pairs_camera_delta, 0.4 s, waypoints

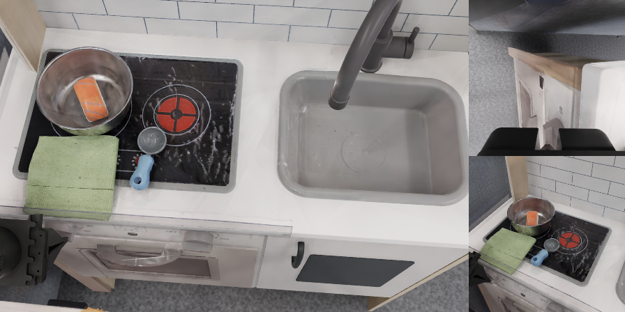R -222 108 669, -3 -1 100, 7 -100 -1, 0. Camera 675, 0 -40 -91

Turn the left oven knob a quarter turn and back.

position x=+4 y=-2 z=-1 rotation rx=+0.4 ry=+1.1 rz=+0.5
